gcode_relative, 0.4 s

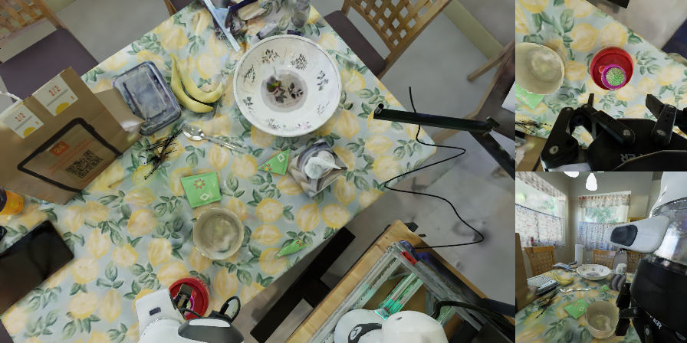R 393 258 182, 16 5 -99, -31 95 0, 88. Camera 364 -5 1060, 13 -14 -98, -73 -68 0

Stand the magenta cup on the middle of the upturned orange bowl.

G91 G1 X0.3 Y0.1 Z0.4 A0.0 B0.0 C0.0 S86.9
